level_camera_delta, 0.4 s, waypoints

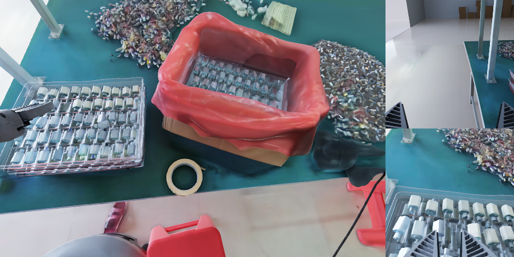R -366 406 259, 1 67 74, 99 -13 11, 27. L -696 271 -94, -12 35 93, 99 3 12, 119. Camera 547, 5 89 45, 100 -6 0

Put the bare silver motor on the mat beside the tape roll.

R485511524495500498501
